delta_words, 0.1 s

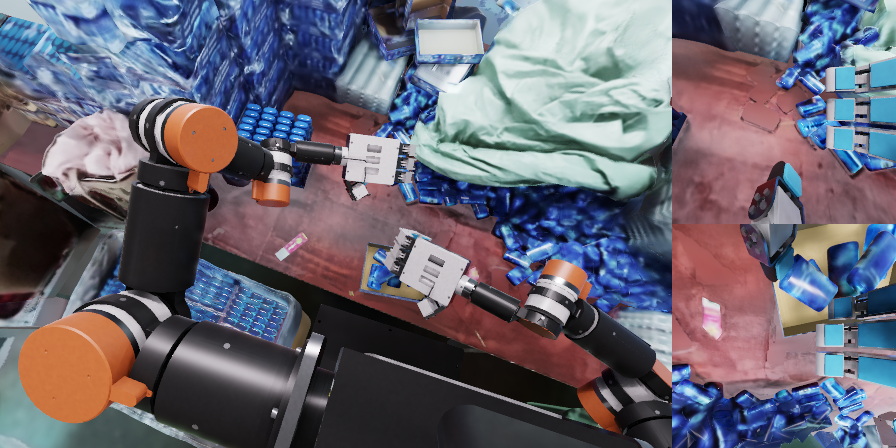R 210 878 173, 43 87 23, 46 1 -89, 43, tips -99 -58 140, -112 -131 143, -72 -126 131, -46 -142 128. L 95 844 424, -11 86 50, 91 -11 40, 42, tips -100 63 137, -102 120 137, -75 135 135, -45 144 128. Camera 939, 0 95 33, 100 0 0

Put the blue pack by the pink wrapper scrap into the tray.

R right 1 down 2 away 1 tipaway 0 close 2t500500500i500500500m500500500r500499500 L right 0 tipaway 0 open 2t500500500i500500500m500500500r500500500
